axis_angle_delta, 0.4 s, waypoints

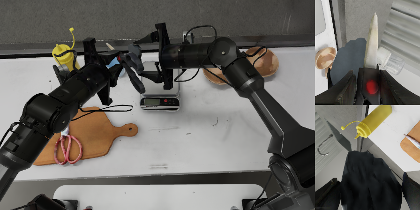R 367 46 303, 26 86 -44, -71 -13 -69, 74. L 338 99 343, 79 -44 -43, 52 11 85, 27. Camera -3 -4 863, 39 1 -92, -1 -100 -1

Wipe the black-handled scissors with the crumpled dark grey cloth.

right position: -7.8 -4.1 1.8; rotation: -0.86 0.50 -0.08 4.6; gripper: 3.3
left position: 0.0 0.0 0.0; rotation: 0.90 -0.36 -0.26 0.1; gripper: 0.0
